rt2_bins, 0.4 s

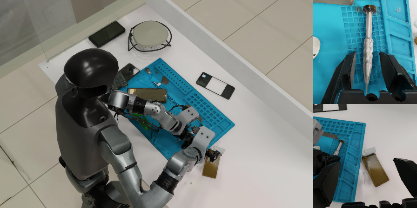R 270 -256 145, 73 19 -66, 24 -97 0, 79. L 304 -140 18, 48 -20 -85, -12 -98 17, 34. Camera -201 -585 1284, 33 42 -85, 79 -62 0

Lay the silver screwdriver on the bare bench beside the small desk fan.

0 128 128 128 128 128 128 6 129 128 129 128 127 128 165
